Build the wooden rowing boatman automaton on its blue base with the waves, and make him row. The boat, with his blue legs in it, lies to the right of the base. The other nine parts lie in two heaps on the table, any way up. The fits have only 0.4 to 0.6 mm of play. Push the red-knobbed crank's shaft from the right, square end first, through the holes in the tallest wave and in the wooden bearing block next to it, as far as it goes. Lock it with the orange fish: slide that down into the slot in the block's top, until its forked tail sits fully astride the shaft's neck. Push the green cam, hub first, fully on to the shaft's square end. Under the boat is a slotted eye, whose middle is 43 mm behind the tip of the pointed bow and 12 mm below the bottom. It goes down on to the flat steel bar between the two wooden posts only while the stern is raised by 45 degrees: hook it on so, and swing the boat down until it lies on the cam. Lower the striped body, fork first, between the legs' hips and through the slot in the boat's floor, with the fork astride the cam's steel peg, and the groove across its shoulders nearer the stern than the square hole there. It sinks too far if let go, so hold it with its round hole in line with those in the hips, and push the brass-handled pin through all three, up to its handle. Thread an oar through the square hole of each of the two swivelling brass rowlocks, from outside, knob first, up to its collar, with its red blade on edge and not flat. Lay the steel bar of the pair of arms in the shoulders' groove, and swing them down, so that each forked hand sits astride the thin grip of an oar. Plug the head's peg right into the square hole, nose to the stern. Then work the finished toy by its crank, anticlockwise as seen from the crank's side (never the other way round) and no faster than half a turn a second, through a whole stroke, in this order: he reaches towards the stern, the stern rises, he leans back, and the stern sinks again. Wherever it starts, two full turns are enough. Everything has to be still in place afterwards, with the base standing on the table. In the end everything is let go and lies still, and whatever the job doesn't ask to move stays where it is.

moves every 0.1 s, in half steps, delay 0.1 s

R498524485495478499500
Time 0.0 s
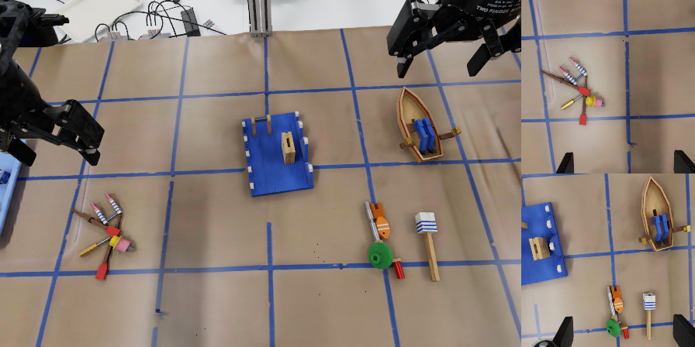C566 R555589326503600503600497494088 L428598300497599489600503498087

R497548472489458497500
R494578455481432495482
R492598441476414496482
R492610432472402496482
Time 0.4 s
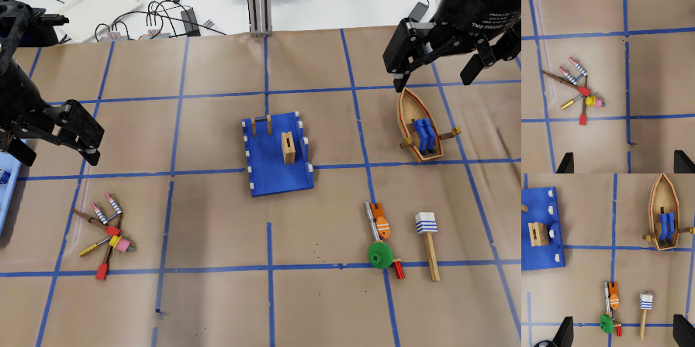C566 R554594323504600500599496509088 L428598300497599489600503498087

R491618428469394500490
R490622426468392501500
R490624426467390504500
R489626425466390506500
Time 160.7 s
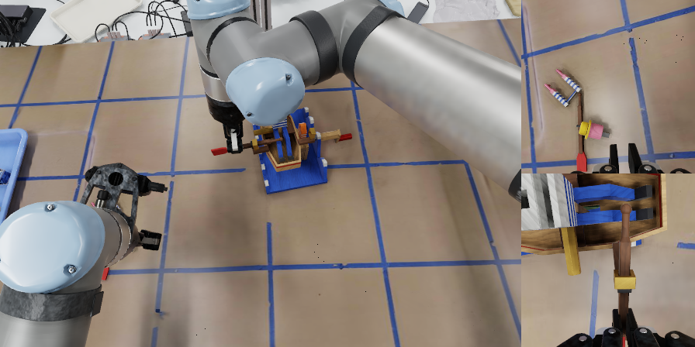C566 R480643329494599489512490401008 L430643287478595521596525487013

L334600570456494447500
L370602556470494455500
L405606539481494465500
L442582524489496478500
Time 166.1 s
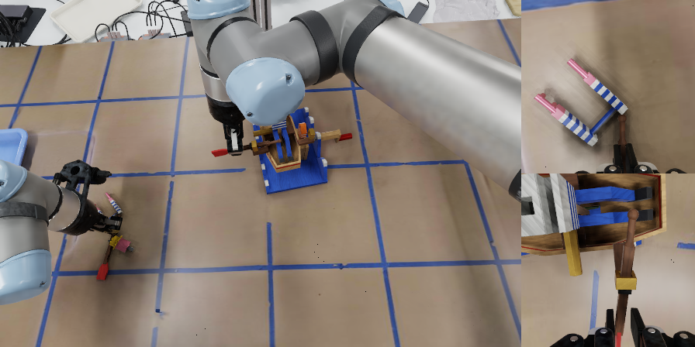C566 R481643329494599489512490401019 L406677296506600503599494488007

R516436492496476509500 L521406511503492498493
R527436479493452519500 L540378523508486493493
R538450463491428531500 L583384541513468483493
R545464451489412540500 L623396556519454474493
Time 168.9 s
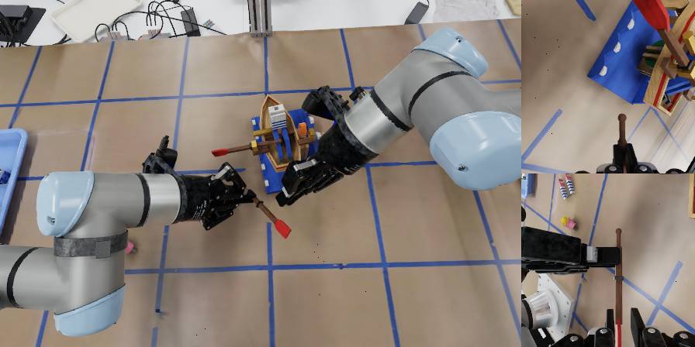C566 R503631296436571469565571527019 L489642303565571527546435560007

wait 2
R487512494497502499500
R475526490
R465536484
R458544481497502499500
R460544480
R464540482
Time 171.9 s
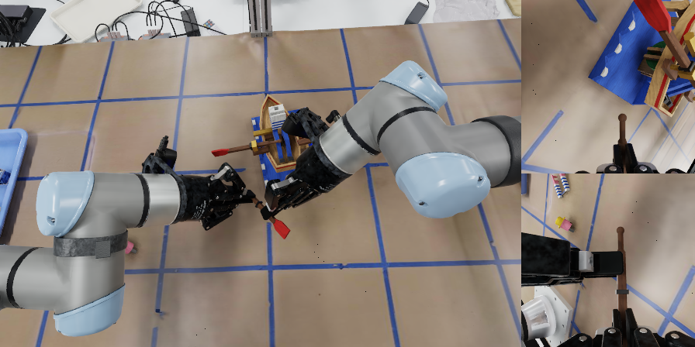C566 R495640293436571470566571525008 L489643303565571527546435561007

L500498500502500499511
L500500500
hold
hold
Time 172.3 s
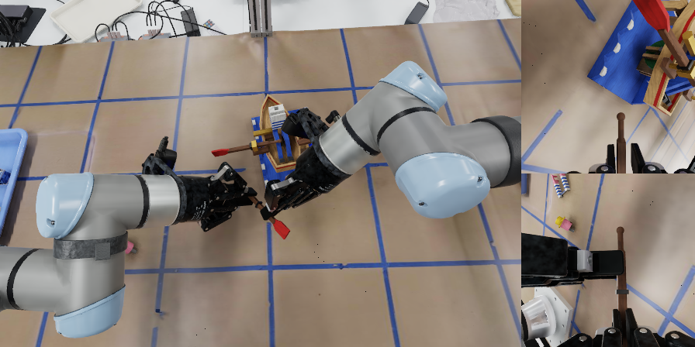C566 R495640293436571469566571525008 L489642303566570527545434560018

hold
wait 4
L481482493
L463462485
L456440489512514504500
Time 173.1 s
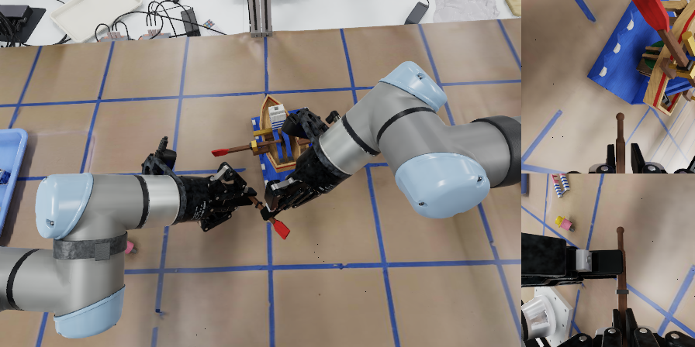C566 R495640293436571469566571525008 L489642303565570527545434560018

L456426496523528507500
R516476514507492500492 L471430510541548513500
R528454527515486502492 L485436525555562518500
R559430555532470506492 L497446534566574521500
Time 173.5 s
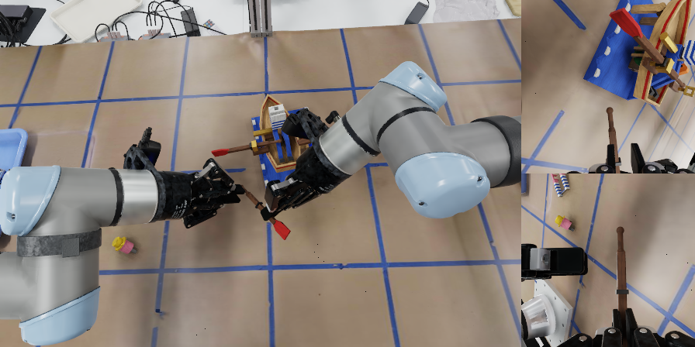C566 R495639293437571469566571526008 L484635302566570527553431550018

R586414579547458509492 L504454542573580524500
R611416601560444510492 L511462545576582524500
R629424616568434512492 L512468547577582523500
R641446627573426512492 L515474547577582523500
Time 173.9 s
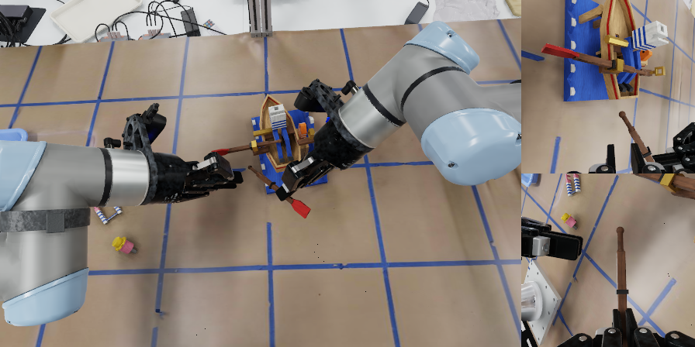C566 R504631301439574471558566548008 L484629307568569525569428509018

R647466633574422511492 L515478547579582522500
R650498636573418509492 L516482549580582524500
R650522636572418507492 L516486549582582523500
R648552632569418505492 L516490549582582523500
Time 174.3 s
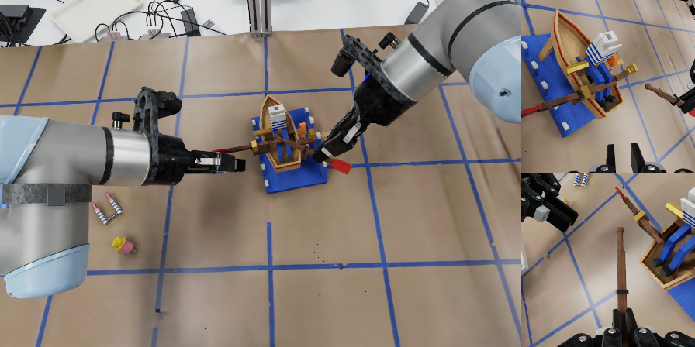C566 R521626317444579476534548581008 L485626313570568524571440462018

R645574630563420504492 L516494549582582520500
R634596620558424502492 L515498547581580521500
R624612612552428501492 L516502546580578519500
R578598582540444501492 L514508543574572518500
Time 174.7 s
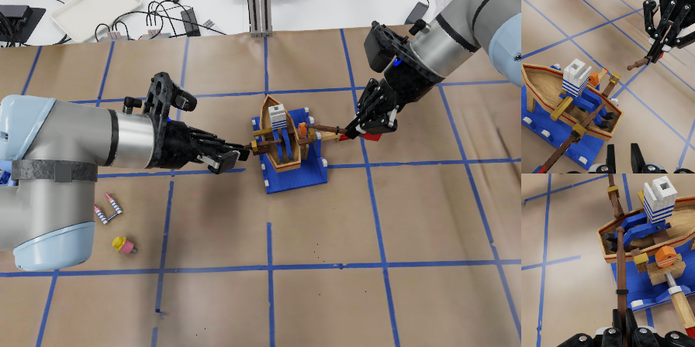C566 R538634332449584480503524597008 L487625318572566523555466424018

R533580557529460501492 L515514540570566516500
R509552534517474501492 L510512529551548511500
R497530518510486501492 L507508519535532507500
R495516510504492500492 L505504511519518505500
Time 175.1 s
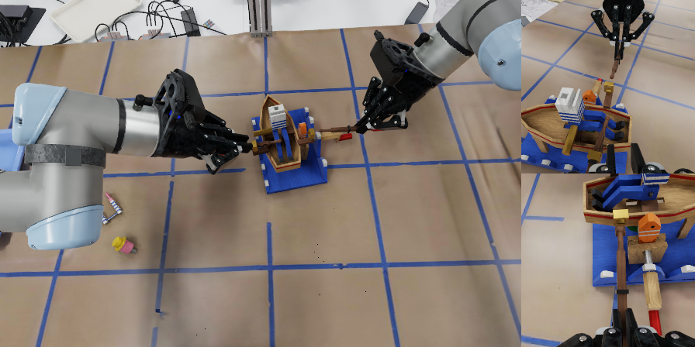C566 R545645340452586482484511598008 L489626323573565521533493406018

R496506505 L501502506511510503500
R498502504 L502500503505504501500
hold
hold
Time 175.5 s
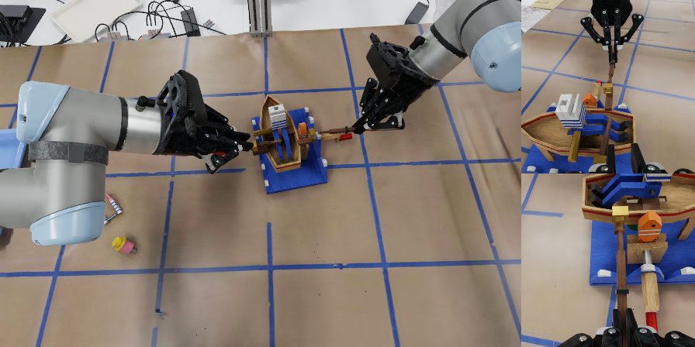C566 R544646340453586482481510598008 L489627324573564521528500404018

hold
hold
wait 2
R500498500504500495492
R497496499508498490492
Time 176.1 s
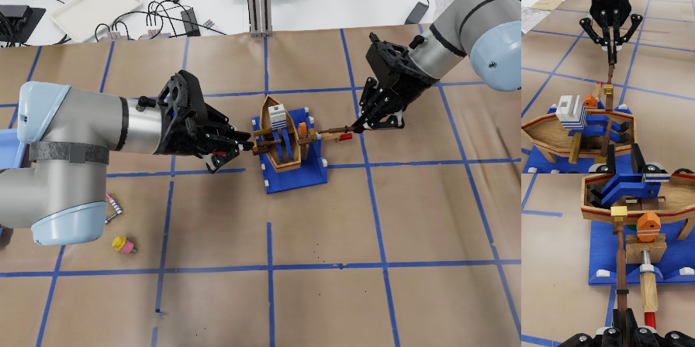C566 R544646341453587483481509598008 L489627324573564522528500404018

R497496499506498491492
R499494498506498494492
R493494497
R488494496
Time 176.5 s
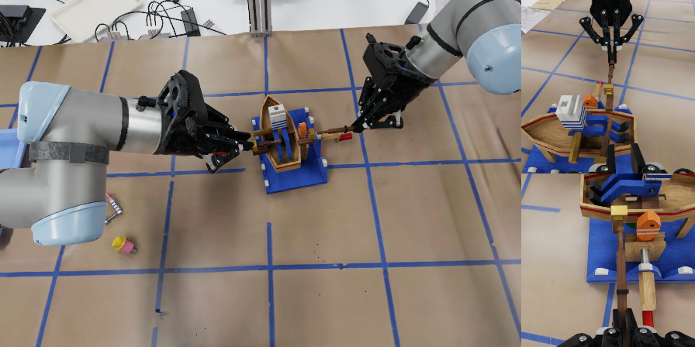C566 R544646341456588484480507598008 L489627324573564522528500404018

R485496495
R485496495
R485496495
R486496497
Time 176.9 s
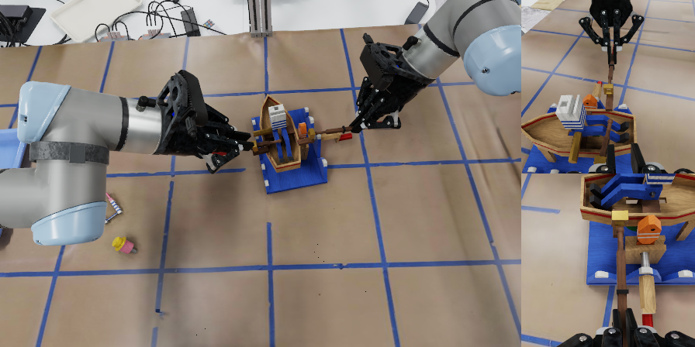C566 R543645341456589485480507598008 L489627324573564522528500404018

R488496496
R488496496
R488496496
R486496497
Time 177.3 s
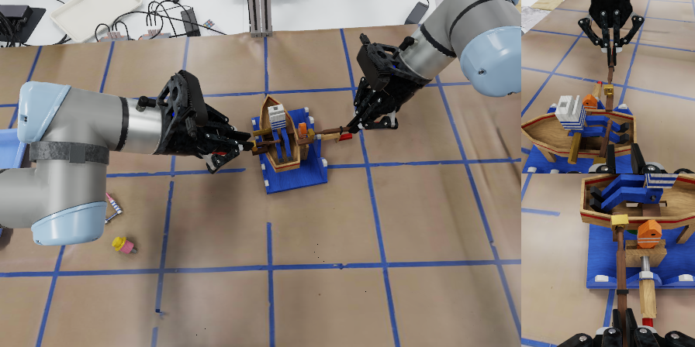C566 R541645340456589485480507598008 L489627324573564521528500404018

R484496496
R481496495
R478496495
R475494494
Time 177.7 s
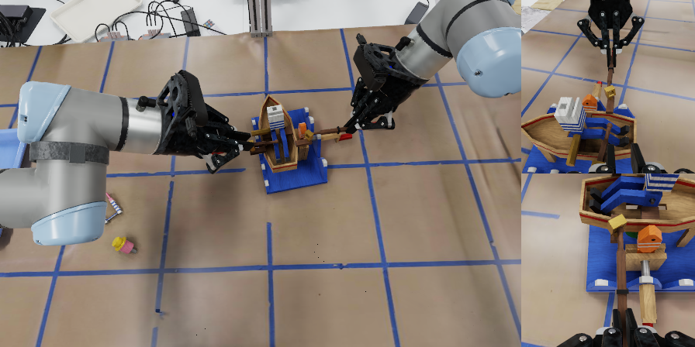C566 R540645340456589485480507598008 L489627324573564521528500404018

R477494493
R480494494
R484496496
R485496495
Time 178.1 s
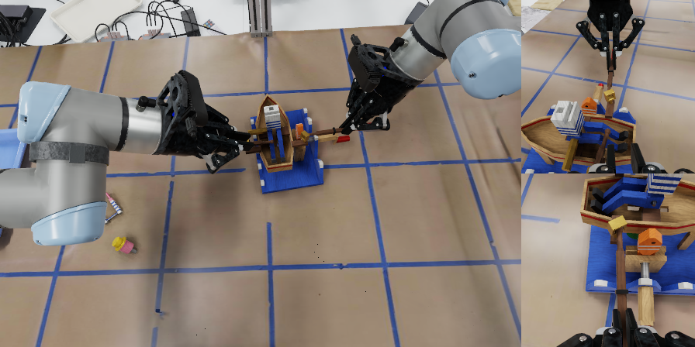C566 R537645340457589485480507598008 L489627324573564521528500404018

R486496497
R486496497
R486496497
R486496497
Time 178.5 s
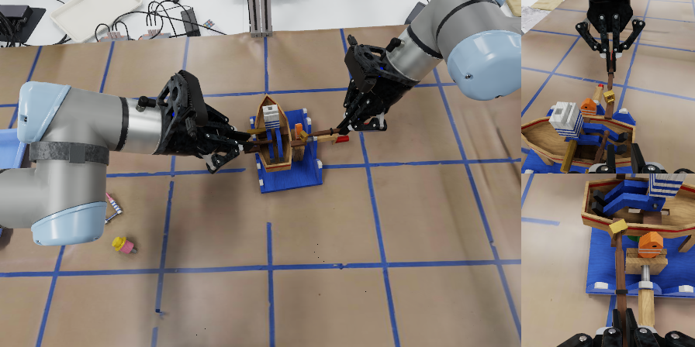C566 R536645339457589485480507598008 L489627324573564522528500404018

R489496497
R492496498
R495496499
R496496498
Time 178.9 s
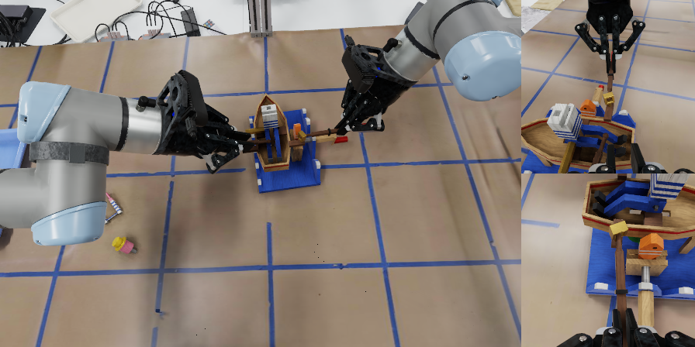C566 R535644339457589485480507598008 L489627324573564522528500404018

R497496499
R497496499
hold
hold
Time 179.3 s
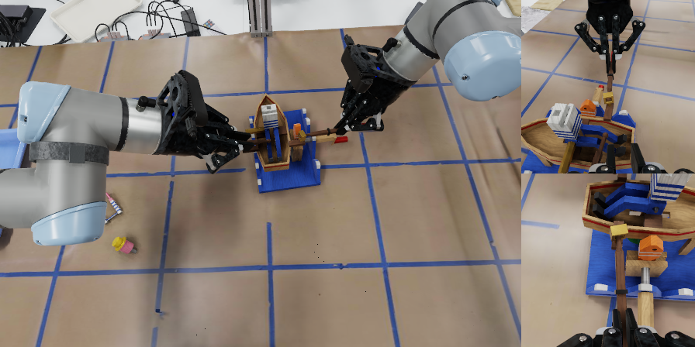C566 R534644339456589485480507598008 L489627324573564522528500404018

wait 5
R503502501
R505502501
R505502501
R504502502
R502502503499496498492
R501502506497492499492
R500502507497490499492
R498502508498488501492
R498502508498488501492
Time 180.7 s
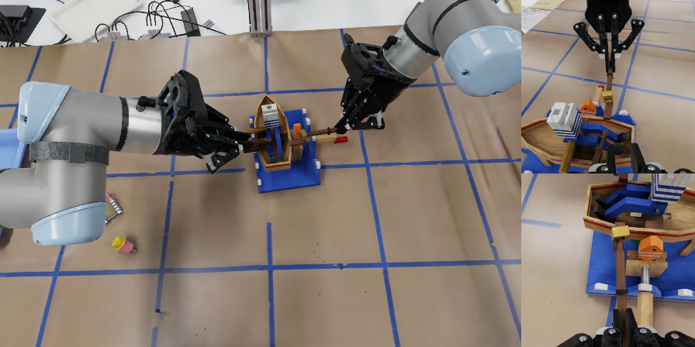C566 R535644339457589483478507597008 L489627324573564522528500404018

R497502507498488501492
R497502507497488502492
R497502507497488502492
R495502508497488502492
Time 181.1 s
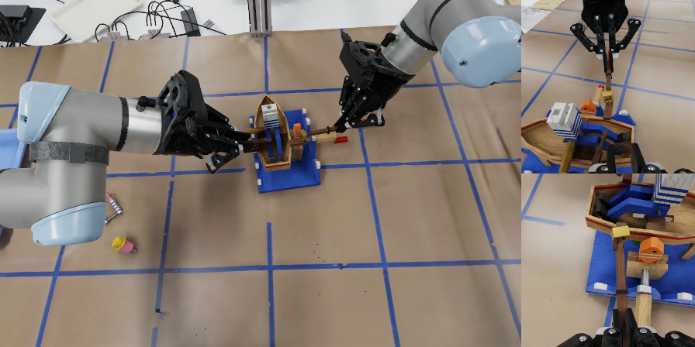C566 R534644340457588481473508596008 L489627324573564522528500404018

R495502508498488501492
R496502509498488501492
R498502508498488501492
R497502507498490501492
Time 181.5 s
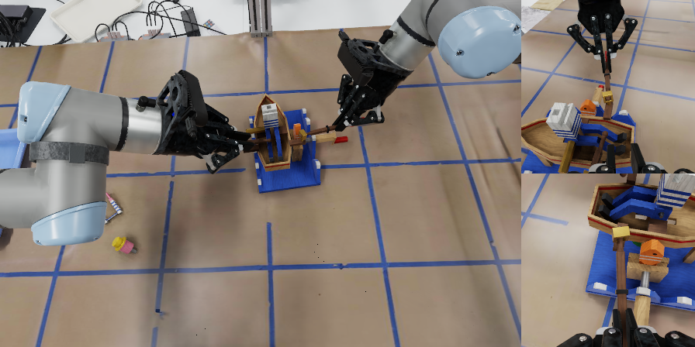C566 R534644341457588478468509594008 L489627324573564522528500404018

R496502505497494499492
R494502501
R493502500
R493502500
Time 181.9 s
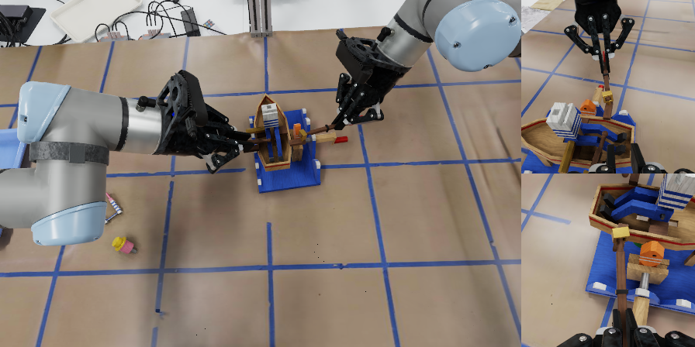C566 R533644342458587476466509593008 L489627324573564522528500404018

R492500498
R492500498
R492500498
R492500498
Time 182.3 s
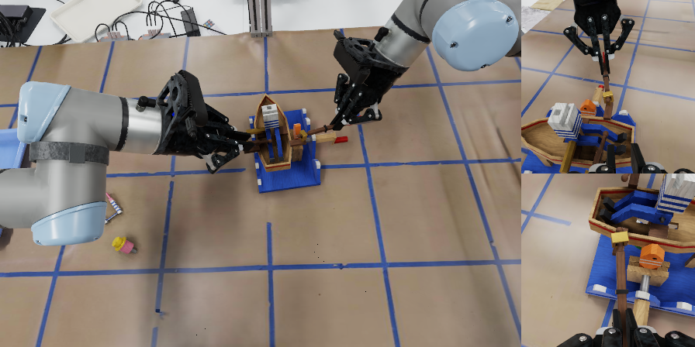C566 R533644341458587475465510593008 L489627324573564522528500404018

R492500498
R492500498
R492500498
R493500497
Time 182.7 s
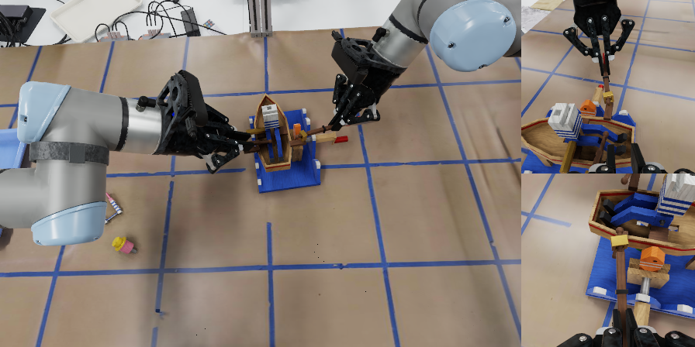C566 R532644341458587475465510593008 L489627324573564522528500404018

R493500497
R493498497
R492498498
R492498498
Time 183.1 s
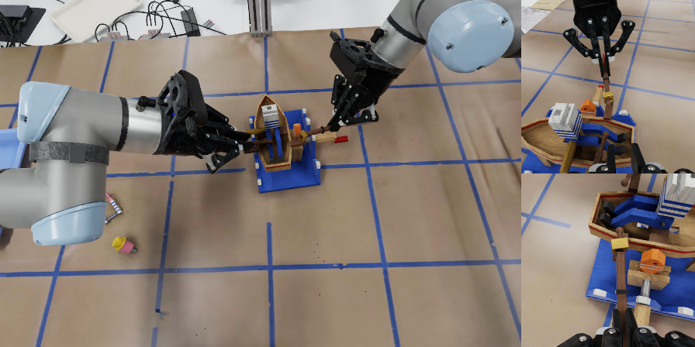C566 R531644341458587475465510593008 L489627324573564522528500404018

R492498498
R492498498
R492498498
R492498498
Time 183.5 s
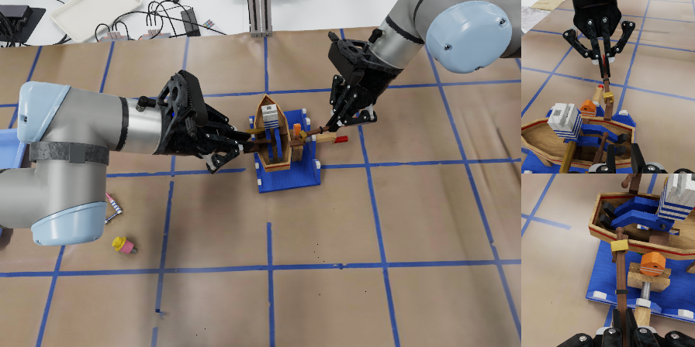C566 R530644341458587475465510593008 L489627324573564522528500404018

R492498498
R492498498
R491496496
R492496498
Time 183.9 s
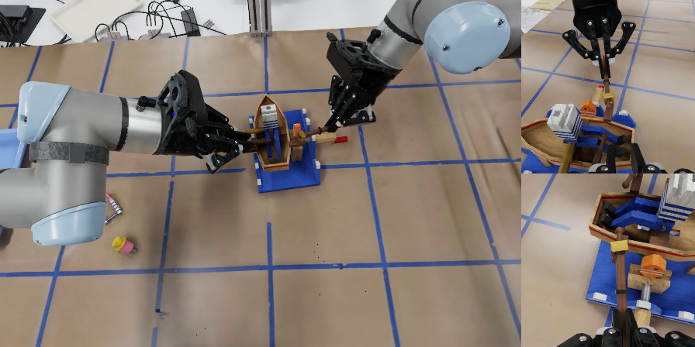C566 R530644340459587475465510593008 L489627324573564522528500404018

R493498497
R495498499
hold
hold
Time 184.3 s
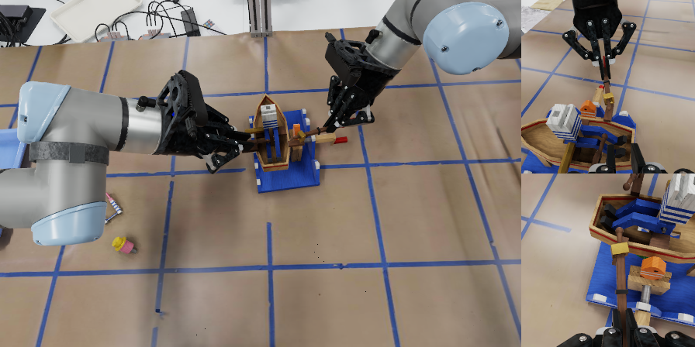C566 R529644340458587475465510593008 L489627324573564522528500404018

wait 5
R496500505502486503492
R490502511505470504492
R490502511505468504492
R494506509502474503492
R496504505501484502492
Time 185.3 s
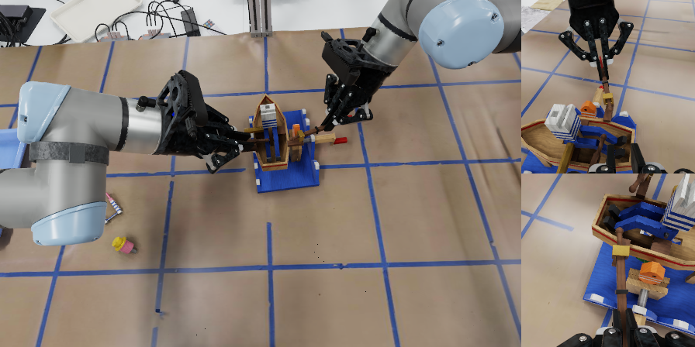C566 R528643341459587473458508590008 L489627324573564522528500404018

R494504501500492500492
R492502498
R489502490499508498492
R488500484499518498492
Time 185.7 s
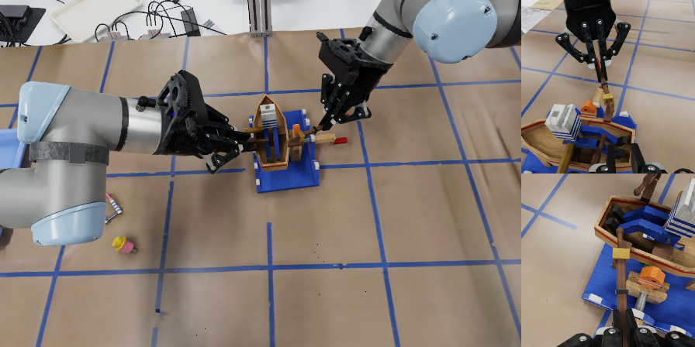C566 R527643341460587472453507588008 L489627324573564522528500404018

R490500483499522498492
R487496482501530497492
R488496479501536497492
R488496479501536497492
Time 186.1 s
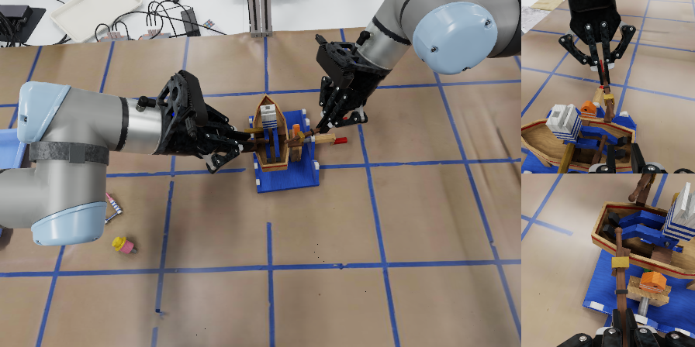C566 R525643339459588475461508592008 L489627324573564522528500404018

R486496481501540497492
R484496482501542497492
R486496485501532497492
R487498489501524497492
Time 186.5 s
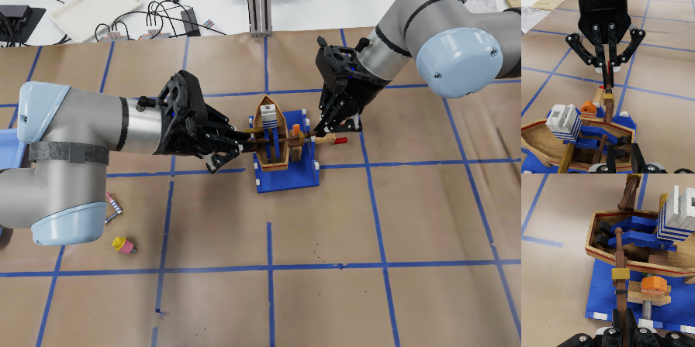C566 R523643337456588482477508597008 L489627324573564522528500404018

R489498493502514499492
R490498495500506500492
R491498496
R492500498
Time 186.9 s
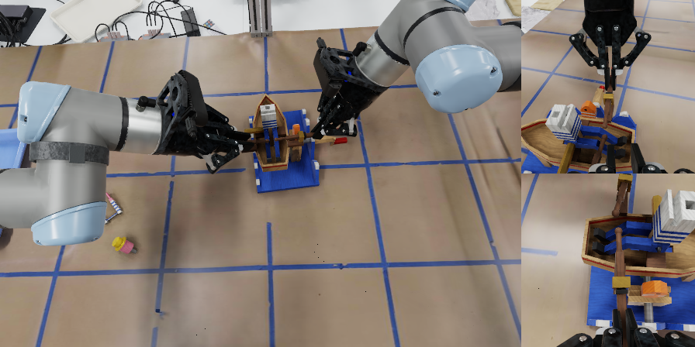C566 R522642336456589486484508598008 L489627324573564522528500404018

R492500498
R495500499
R496500500
hold
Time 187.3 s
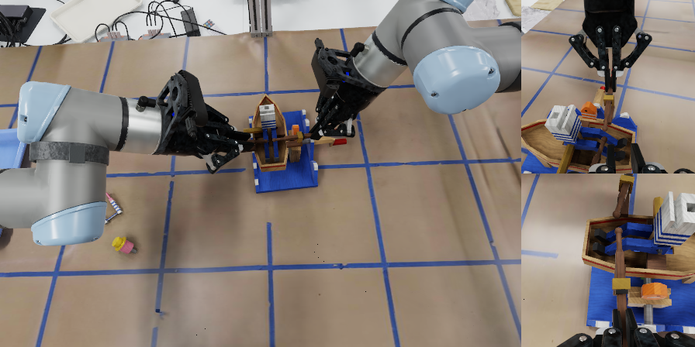C566 R521642335456588486484508598008 L489627324573564522528500404018

hold
hold
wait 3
R500502500500500500514
R500502500500500500511
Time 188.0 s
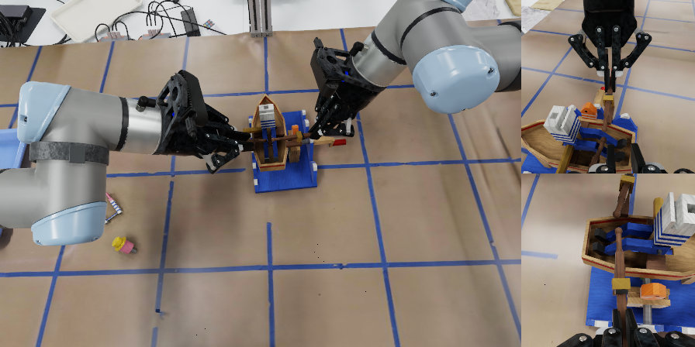C566 R520642336456588486484508598008 L489627324573564522528500404018

R500502500500500500511
R502502499500500500511
hold
R503502501
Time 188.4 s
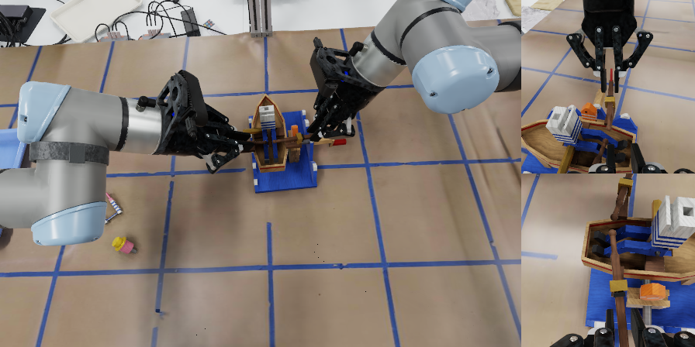C566 R520642336455588486484507598019 L489627324573564522528500404018

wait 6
R511478503 L467512496507506512500
R522456505 L435524490516512523500
R528438530493488511500 L384540482526522543540
R528426553486474523500 L344554475534532556540
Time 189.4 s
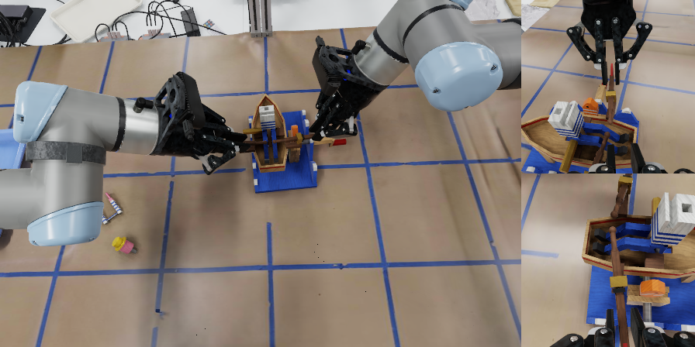C566 R522641336456588485484508598019 L486628324571567522526504404018

R522428583477460542500 L314564471536542567540
R517436602471450560500 L294570466535550573540
R513440618473452575500 L285574462530558576532
R511442626476456587500 L280574461522564575517
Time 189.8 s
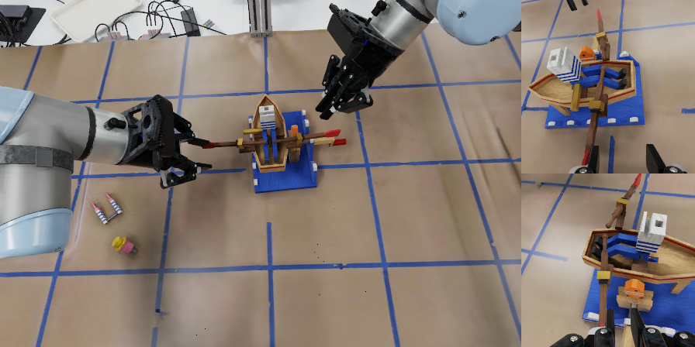C566 R525632345447579471468513594019 L465635321555580523507523403052

R510446625481468589500 L277574460515570575500
R509450619486480585500 L276574458509576572500
R506464587492490564500 L276574458499580568500
R505476558495496543500 L276574458493584565500
